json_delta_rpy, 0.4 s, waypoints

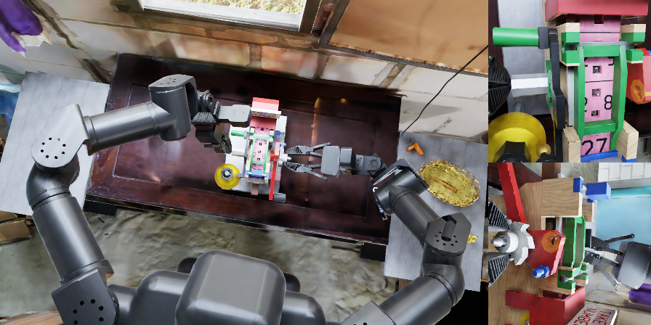R 418 -90 138, -3 96 -28, 100 4 5, 21. L 415 88 147, -24 -35 -91, -97 5 24, 0. Camera 148 -8 1376, 19 3 -98, 16 -99 0

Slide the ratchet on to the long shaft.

{"right": {"position": {"x": -0.7, "y": 5.8, "z": 0.1}, "rotation": {"roll": 0.1, "pitch": 0.1, "yaw": 0.1}, "grip": 0.00}, "left": {"position": {"x": -0.2, "y": 0.9, "z": 0.1}, "rotation": {"roll": -0.1, "pitch": 0.2, "yaw": 0.1}}}
